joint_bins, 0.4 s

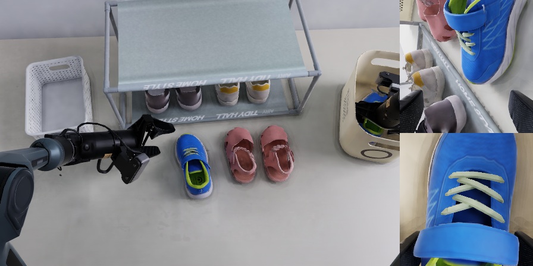R joints -15 124 -80 1 41 2, 418 -434 38, 17 -6 -98, -33 -94 0, 79. L joints -8 109 -46 83 -48 49, 355 102 82, 32 -77 -55, -30 47 -83, 82. Camera 9 8 855, 43 0 -90, 0 -100 0

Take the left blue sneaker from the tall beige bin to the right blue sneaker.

128 128 128 128 128 128 206 128 128 128 128 128 129 214
